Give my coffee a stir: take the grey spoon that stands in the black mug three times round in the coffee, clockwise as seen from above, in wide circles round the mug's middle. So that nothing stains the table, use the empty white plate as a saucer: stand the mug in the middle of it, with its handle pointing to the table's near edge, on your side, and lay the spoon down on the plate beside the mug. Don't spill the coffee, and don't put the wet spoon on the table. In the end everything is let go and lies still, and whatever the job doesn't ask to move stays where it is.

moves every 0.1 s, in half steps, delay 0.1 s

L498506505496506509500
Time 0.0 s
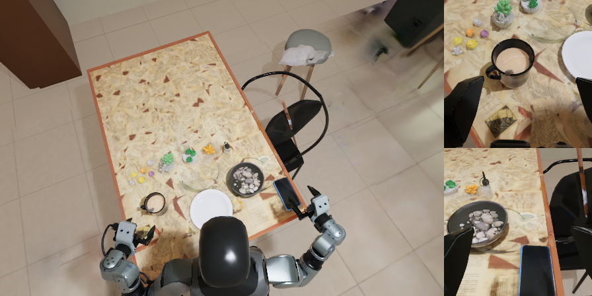C565 R567721311455529585589507545082e563729243 L431722284524558578596499471082e438721223

L496512509493514517500
L494518514489522526500
L490522516489524531500
L490524519489524535500e482464487
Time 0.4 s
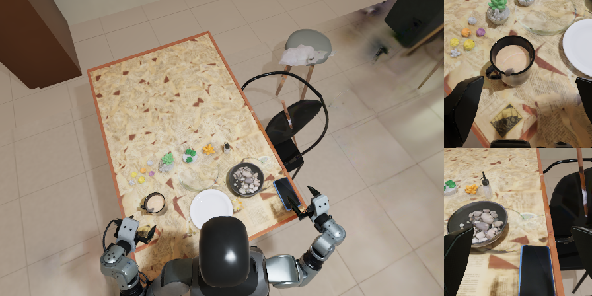C565 R567721311455529585589507545082e563729243 L431724285526563573592506461082e436719222

L487524518491524539500e483460484
L494522519493528538500
L494520523496530536500
L490522521497528538500
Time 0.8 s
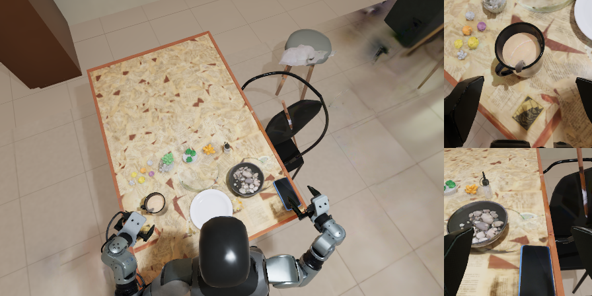C565 R567721311455529585589507545082e563729243 L429729288522573565582522447082e433713221

L485522519499526541500
L486522516500524543500
L486520516502526542500
L486518516504526543500
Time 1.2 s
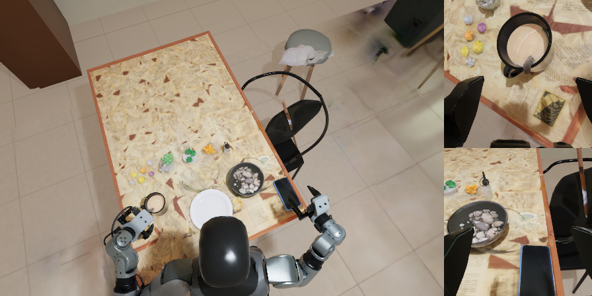C565 R567721311455529585589507545082e563729243 L428733291514578561566538435082e432711221

L486518516504526543500
L485516515507526544500
L486516512509526543500
L486512507512528541500
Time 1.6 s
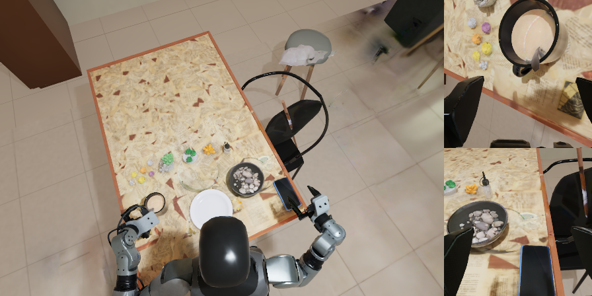C565 R567721311455529585589507545082e563729243 L426737293504579561544553428082e432709220

L484512504514528540500
L486506498514530540500
L487504493513530538500
L493500490511528539500
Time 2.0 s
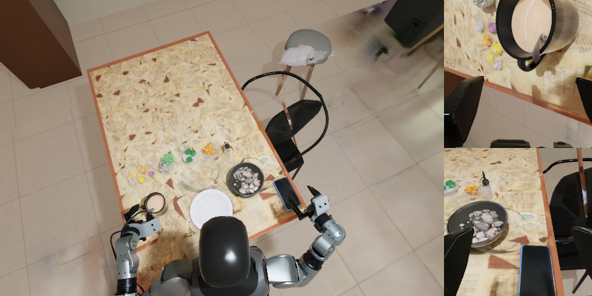C565 R567721311455529585589507545082e563729243 L423740293497575566519566427082e434708216

L494498489510526542500
L502494490511520546500
L509494491511516548500
L509494495508510532500
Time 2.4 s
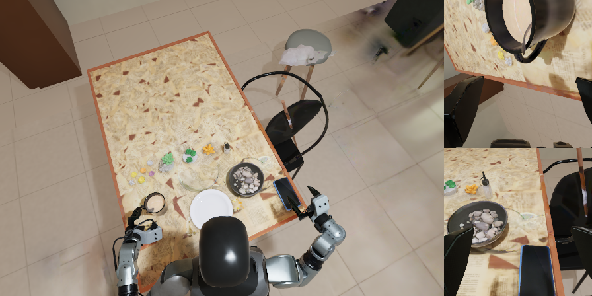C565 R567721311455529585589507545082e563729243 L422740291489569571493571430082e437707212

L510494497508506528500
L510494497507502526500
L512494496509502529500
L509494500506502524500
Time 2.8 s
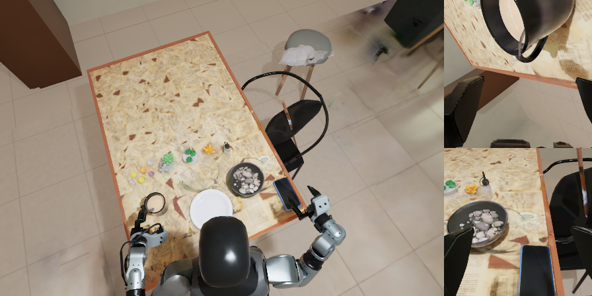C565 R567721311455529585589507545082e563729243 L424740290480563575479572433082e441709209

L508494498504502521500
L509494500505500518500
L511492499507500519500
L509492500507500519500
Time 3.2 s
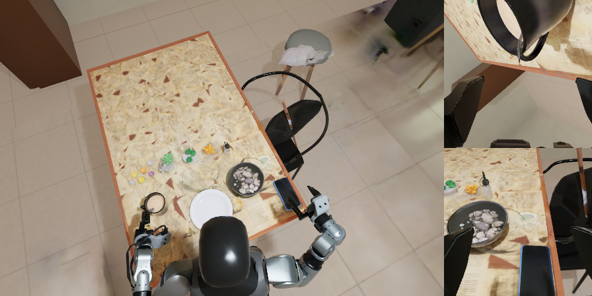C565 R567721311455529585589507545082e563729243 L425740289473559576472570435082e444711208

L510492502507500517500
L510492502506500515500
L512492501506500515500
L512492501506500515500
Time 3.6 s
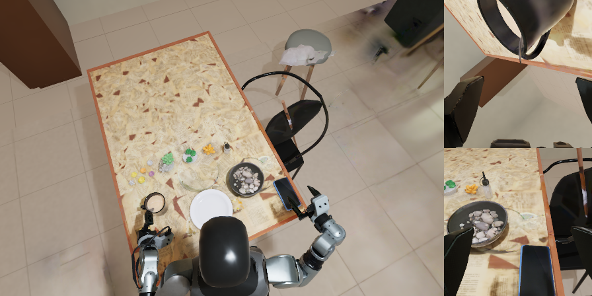C565 R567721311455529585589507545082e563729243 L427740289467555577466569436082e447713207

L510490502506500515500
L510490502507500514500
L510490502507500514500
L513490502508500516500
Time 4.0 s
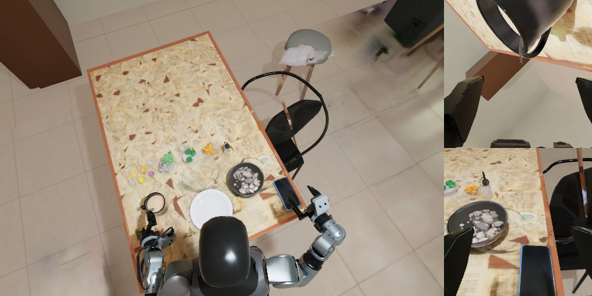C565 R567721311455529585589507545082e563729243 L428740289462550578462568437082e451715206

L513490502507502514500
L510490502506502511500
L506492503503502505500
L504492503
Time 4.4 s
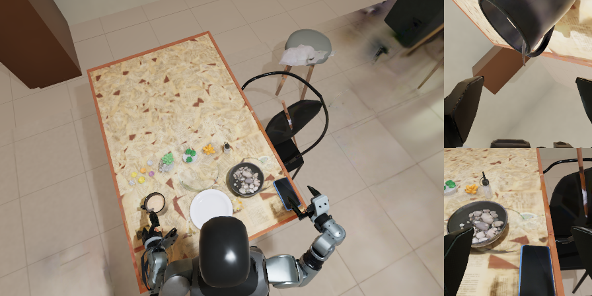C565 R567721311455529585589507545082e563729243 L429740289459545579457567439082e454717206

L503492501
L503492501
L503494501
hold
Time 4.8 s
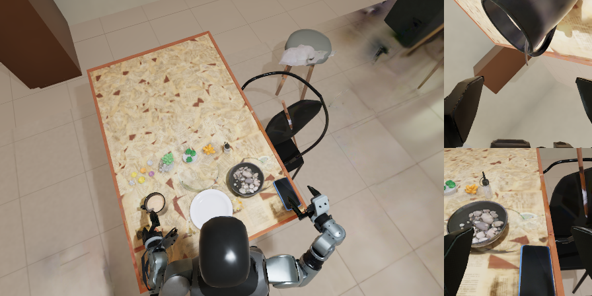C565 R567721311455529585589507545082e563729243 L429739289459545579457567440082e454717206

hold
hold
hold
L497504506500500500460
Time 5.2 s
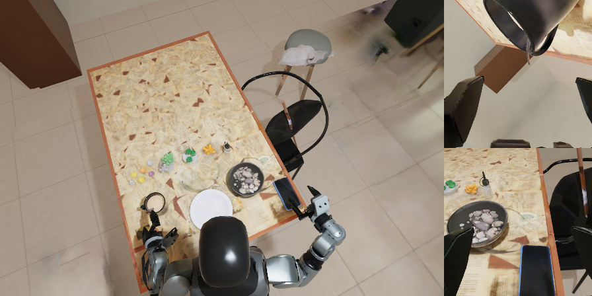C565 R567721311455529585589507545082e563729243 L429739289459544580456567440082e454717206

L493508513500500500460
L492512515500500500460
L491514514499500498478
L491512514499500498490
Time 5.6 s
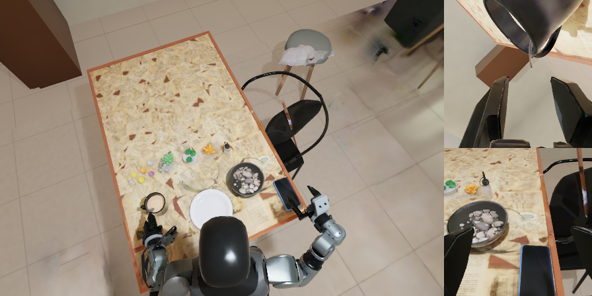C565 R567721311455529585589507545082e563729243 L429739291459544580456567441033e453719208

L491512514
L492512511
L495510507
L496510509
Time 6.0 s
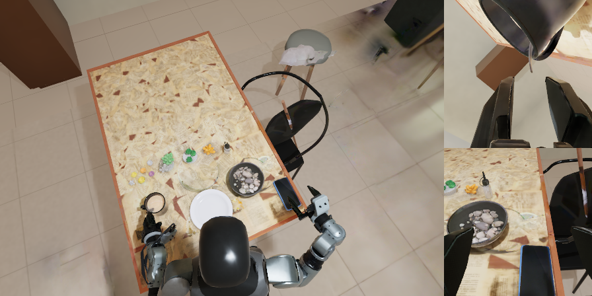C565 R567721311455529585589507545082e563729243 L427741293458543580455567440027e451720210

L497508511
L497508511
L497510508
L497510508
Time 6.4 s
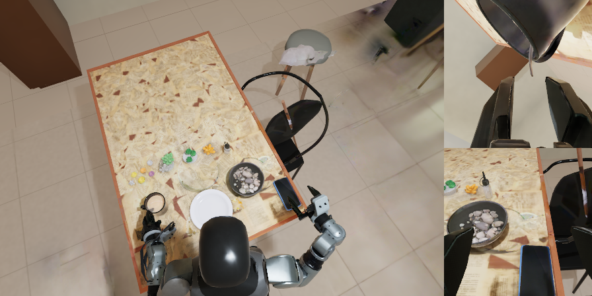C565 R567721311455529585589507545082e563729243 L426742295458543580455567440027e450721211

L497508508
L500508509
L501506506
L499506507e488498506
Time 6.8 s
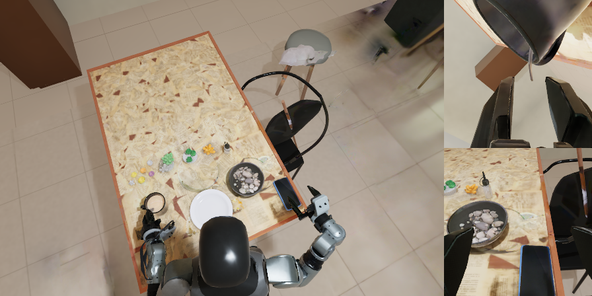C565 R567721311455529585589507545082e563729243 L426742296458544580456567440027e450722212

L499506507e488498506
L497508508
L497508506
L495506507
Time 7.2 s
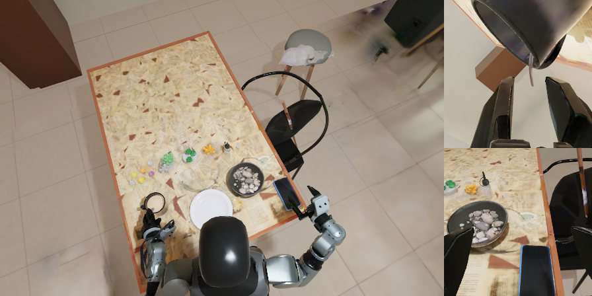C565 R567721311455529585589507545082e563729243 L426743297459544580455566440027e448722213

L496506509
L496504509
L498504505
L500502504499500498473
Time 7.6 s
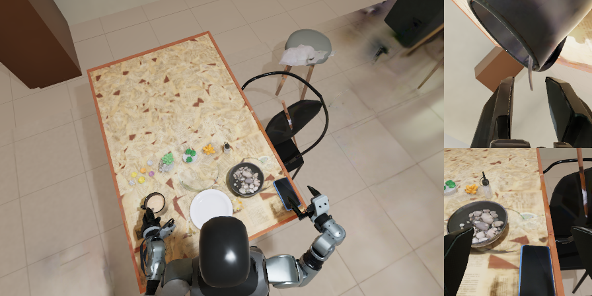C565 R567721311455529585589507545082e563729243 L425744298459544580455566440027e448723214

L500502504502500499473
L499502503502500499487
hold
hold
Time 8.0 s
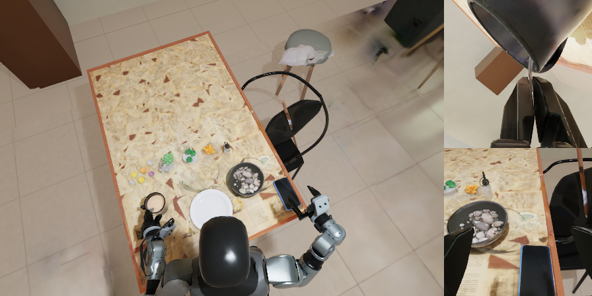C565 R567721311455529585589507545082e563729243 L425744298459544580455567440003e448723215

hold
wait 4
L499490507489510506498
L498482513479520511498
L500484509481516507498
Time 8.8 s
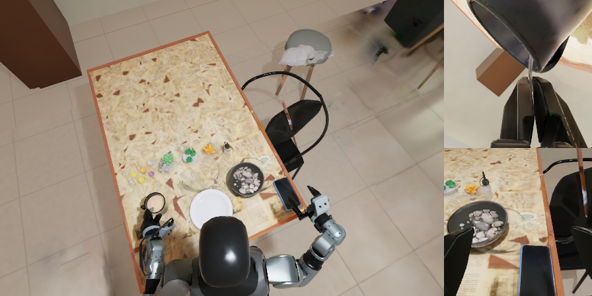C565 R567721311456529585589507545082e563729243 L425744299460546580452564440003e446722215

L505484513483516507498
L506484520480520510498
L509480527475528517498
L510484524475526517498
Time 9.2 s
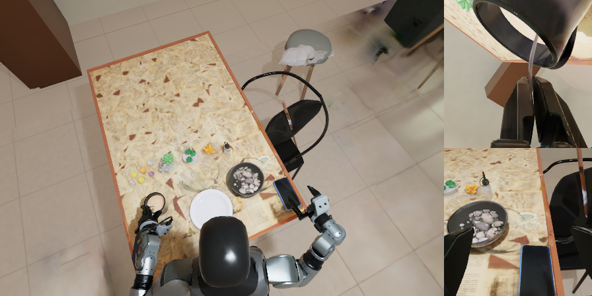C565 R567721311456529585589507545082e563729243 L426741302467553578440552439003e437717219

L510486524475526517498
L512488523475524517498
L514490522476524519498
L516490521477524521498
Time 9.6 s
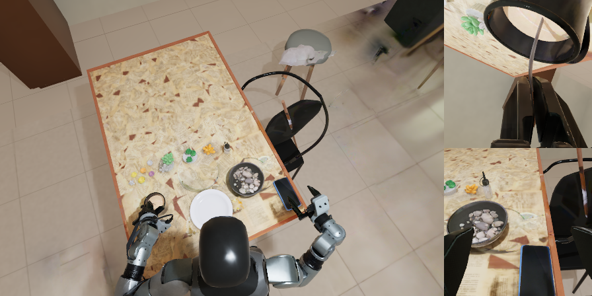C565 R567721311456529585589507545082e563729243 L428739306473562574425534444003e429710227

L517496520479522520498
L520502521481520519498
L514504518485514515498
L516506510488510508498
